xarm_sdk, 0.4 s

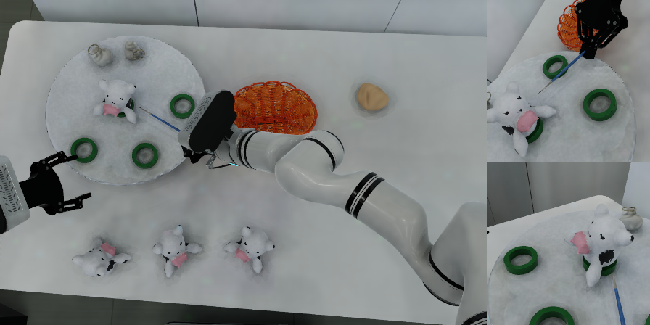R 444 104 105, 36 62 -70, 86 -50 0, 3. L 353 284 139, 47 -48 -74, -88 -31 -36, 62. Camera 148 -3 925, 29 0 -96, 1 -100 0
right.set_servo_cartesian([444.2, 103.8, 104.7, 179.7, -45.6, 60.0])
right.set_gripper_position(36)
left.set_servo_cartesian([352.6, 283.7, 138.9, -154.5, -34.4, -85.7])
left.set_gripper_position(839)

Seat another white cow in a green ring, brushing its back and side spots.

right.set_servo_cartesian([442.1, 105.6, 103.9, 179.7, -45.5, 60.2])
right.set_gripper_position(0)
left.set_servo_cartesian([284.1, 303.6, 133.6, -157.2, -19.8, -106.7])
left.set_gripper_position(850)
